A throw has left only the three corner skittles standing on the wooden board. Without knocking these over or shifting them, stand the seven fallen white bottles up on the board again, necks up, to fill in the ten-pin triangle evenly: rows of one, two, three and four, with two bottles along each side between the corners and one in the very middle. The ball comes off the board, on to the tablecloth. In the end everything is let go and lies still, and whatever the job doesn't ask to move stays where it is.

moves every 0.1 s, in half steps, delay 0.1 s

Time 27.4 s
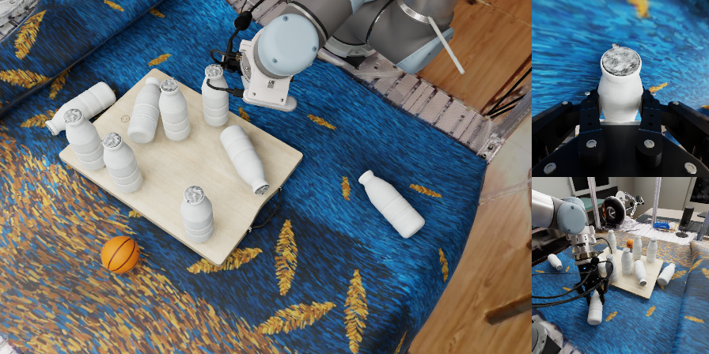C561 R503688422490579561598517495044

R500500500500500500460
R500500500500500500460
hold
hold
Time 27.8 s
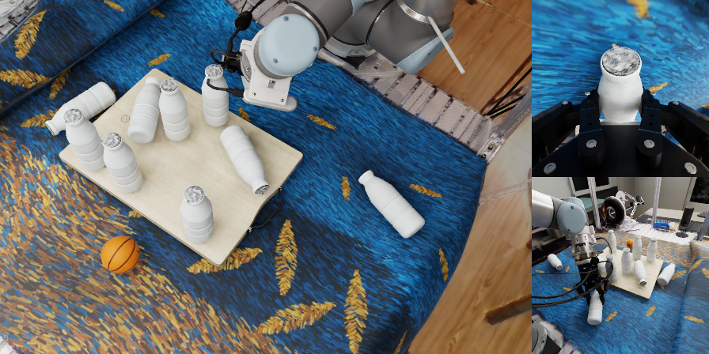C561 R503688422490579561598517495044

R500480500
R502460498
R504428477490502503490
R507412457482504504490
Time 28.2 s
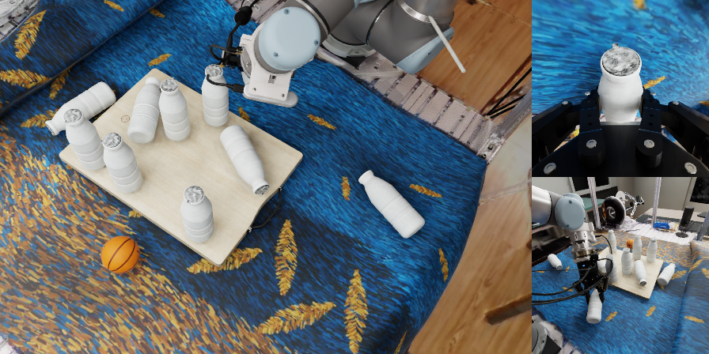C561 R504683421490579560598517495044

R513396418465506510490
R517396396455508511490
R513404368441510515490
R508416358437512515490
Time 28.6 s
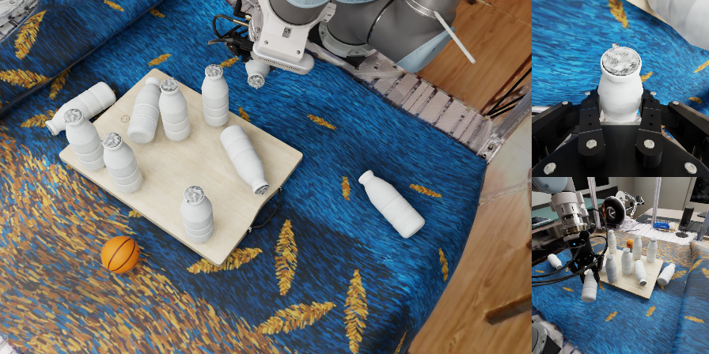C561 R506664404487591538597520485044

R493432348429512516490
R480440343428514518490
R455458352426514518490
R440470360428514518490
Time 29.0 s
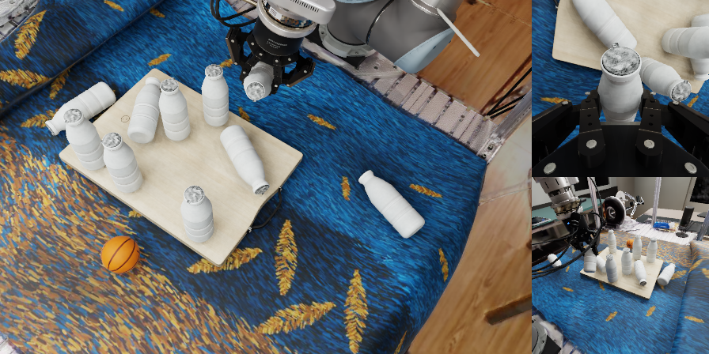C561 R503653376478597497593520468043

R416490383431512516490
R404500394435512515490
R396516417443512512490
R397522427449510512490
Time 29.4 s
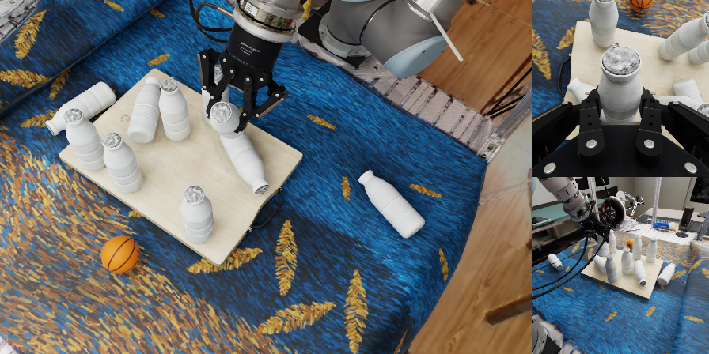C561 R487653356467585460588513454043

R409530440455508511490
R417532443459508511490
R432536449465508508490
R438538453468506506490
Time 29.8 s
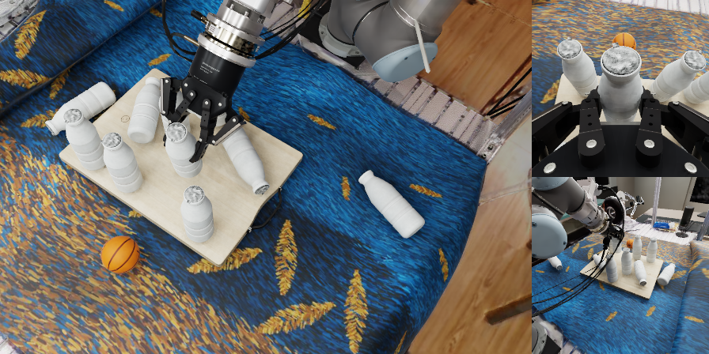C561 R471658345459570441585505447043

R456540463476504505490
R464540470482504504490
R479538478490502503490
R486536481
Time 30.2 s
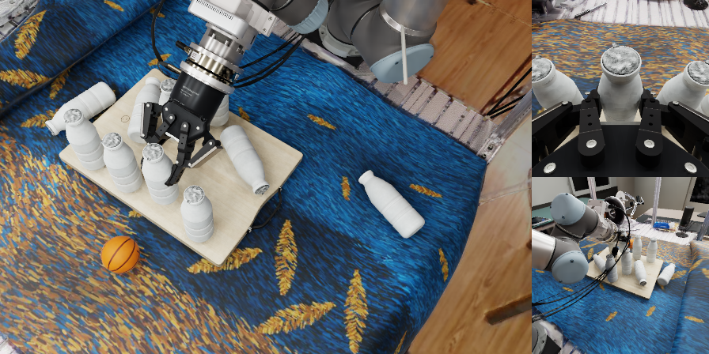C561 R464665339455561434583501444043

R495530489
R497524494
R500514500
R502506500
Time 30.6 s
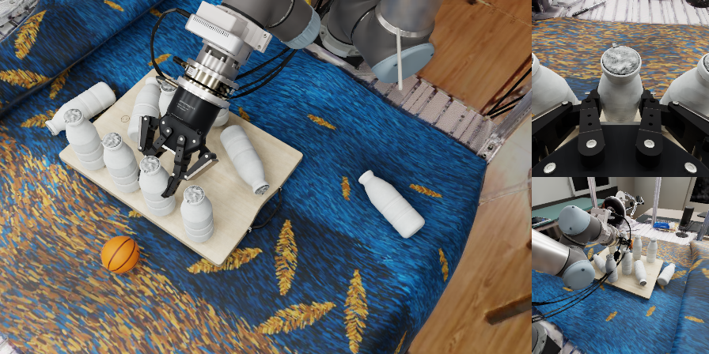C561 R463670338456560434583500445043

hold
hold
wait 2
R500500500500500500517
R500500500500500500517
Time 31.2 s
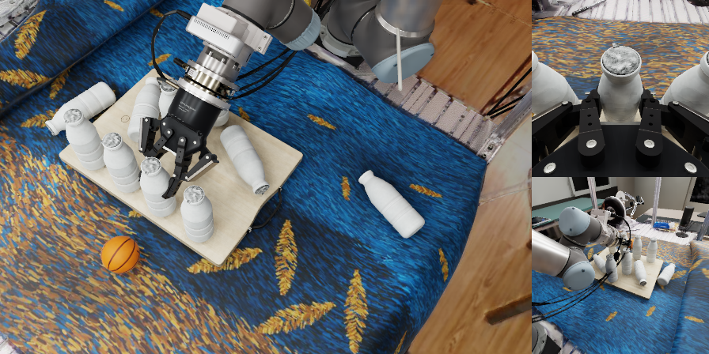C561 R463670338456560434583500445043

R500500500500500500517
R500500500500500500515
hold
hold
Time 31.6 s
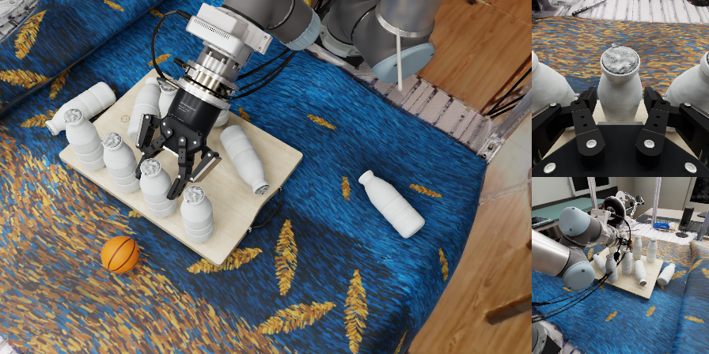C561 R463670338456560434583500445061

hold
R507486511
R515472523
R524454538
R527448545
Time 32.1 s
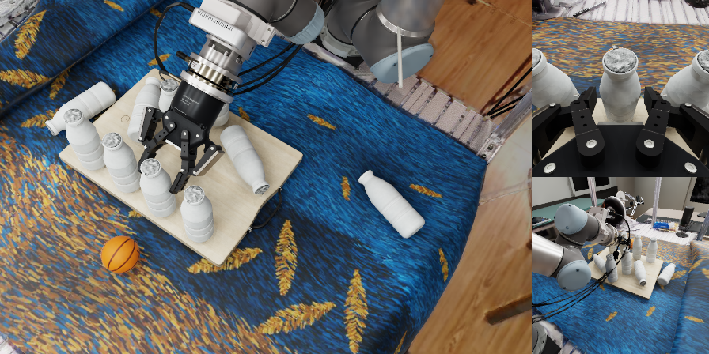C561 R465666341456560434583500445061

R524448550508500499500
R518452550514500500500
R508454555526500499500
R501454562534500500500
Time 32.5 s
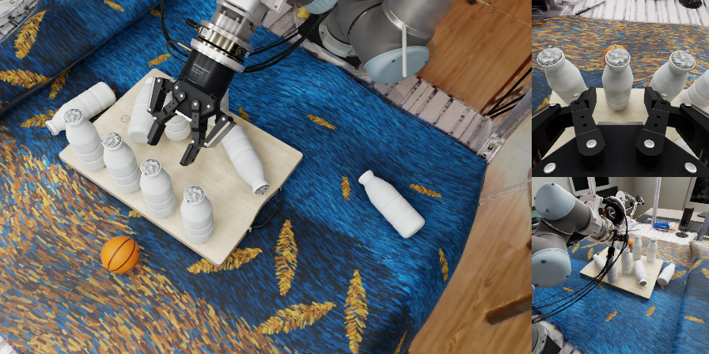C561 R469657350456565438583504445061

R496452575542494499500
R497454581546490499500
R495454601548482497500
R494458611548476495500
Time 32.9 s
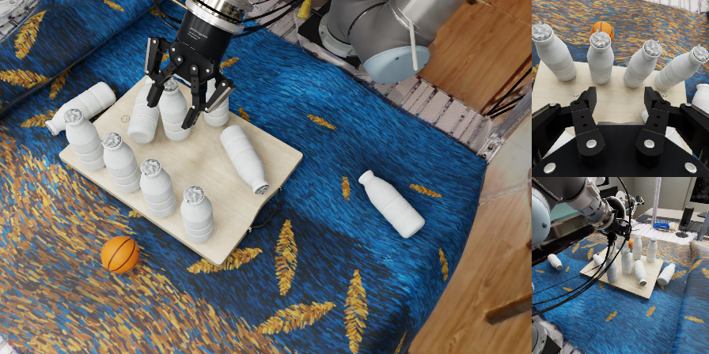C561 R469649365460581457586518452061

R487470620544468495500
R483482619538464498500
R477504603528462499500
R476520589518464500500
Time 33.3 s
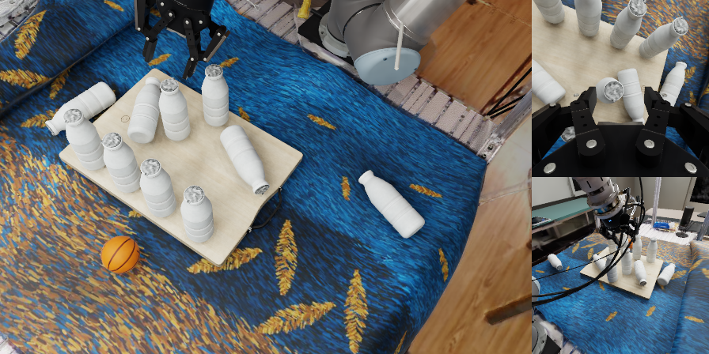C561 R466645386469590471594525477061

R470550560502466504500
R467570544493468507500
R468582524477476509500
R471576513465484508500
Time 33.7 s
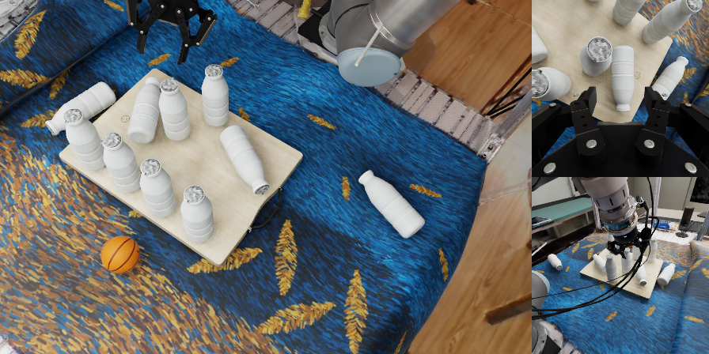C561 R461656395473589463596528496061

R478562504460492506500
R482550500466494504500
R485536496478496502500
R487532493486498502500
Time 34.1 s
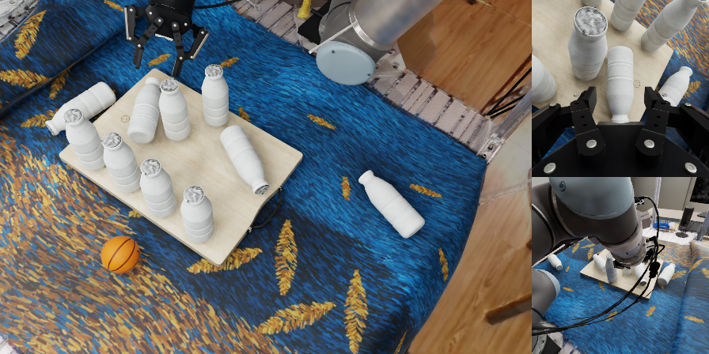C561 R457666395472578443595529494061

R493518495
R498510498
hold
hold
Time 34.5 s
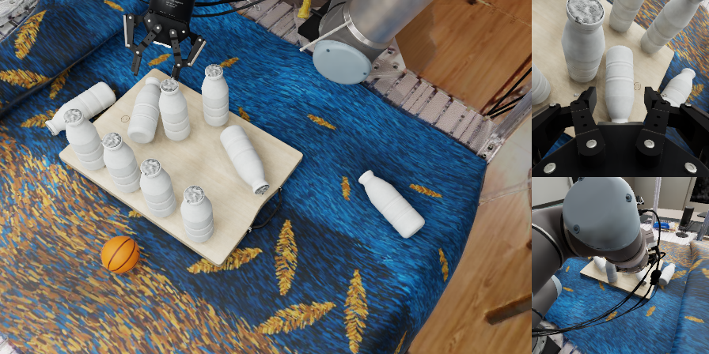C561 R456668394472576441595530493061

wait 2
R493516495
R489534489
R482554482
R480564480
R482556482
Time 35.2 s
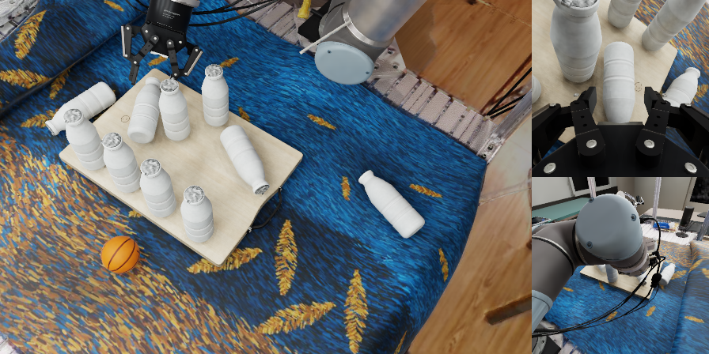C561 R453676392472576441595530493061

R488544485
R493526491
R495522492
R498512496502500498460
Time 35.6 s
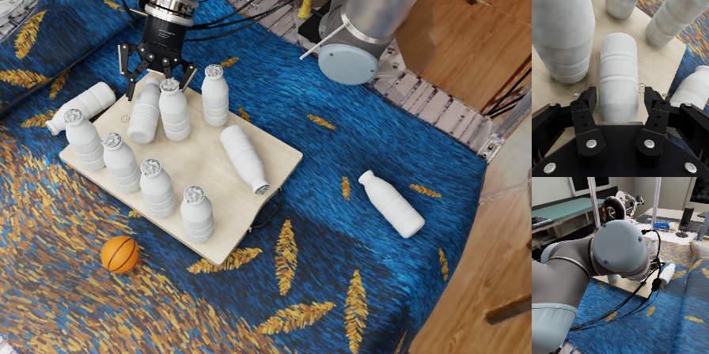C561 R451682390472576441595530493061

R500508498502500498460
R500502500500500500460
R500500500500500500460
R500500500500500500460
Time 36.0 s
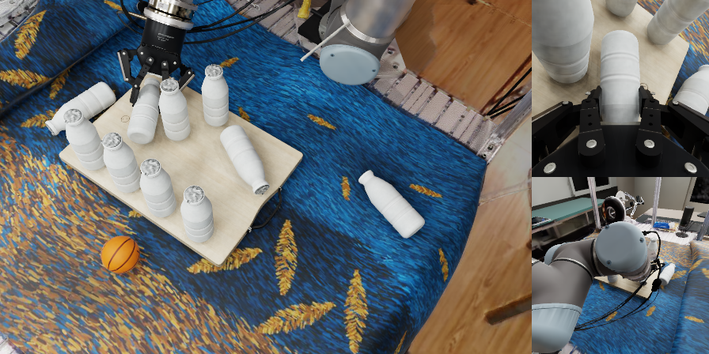C561 R451683390472576441595530493043

R500500500500500500460
R500500500500500500460
hold
hold
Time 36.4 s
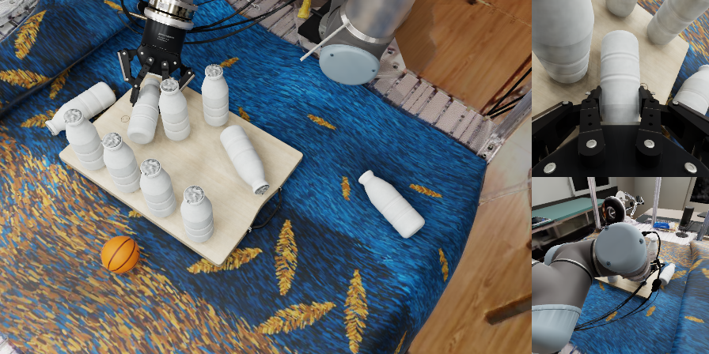C561 R451683390472576442595529494043

R500480500
R500460500
R490424501511498513490
R482406502521496524490
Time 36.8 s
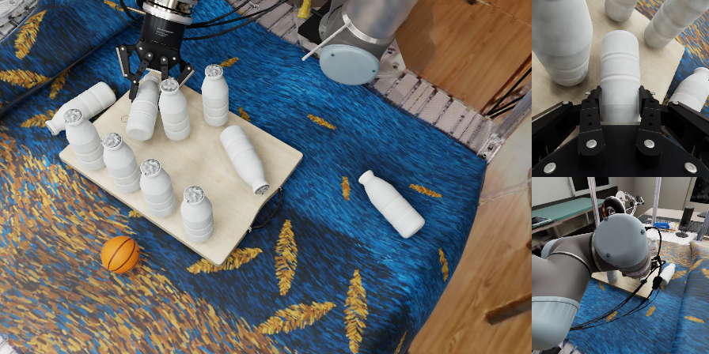C561 R451677390472577443595530494043

R480388498539490540490
R479384494548488547490
R492384483558484550490
R501390476559482546490
